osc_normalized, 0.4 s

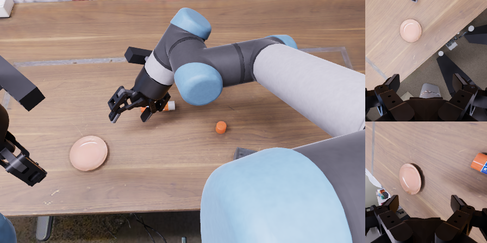R 503 125 96, -28 55 -78, 31 -72 -62, 85. L 328 251 313, 1 2 -100, -68 -74 -2, 85. Camera 155 5 752, 45 -2 -89, -5 -100 -1

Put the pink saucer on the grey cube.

[-0.020, 0.052, -0.036, 0.026, -0.006, 0.034, -1.00, 0.000, 0.000, 0.000, 0.000, 0.000, 0.000, -1.00]
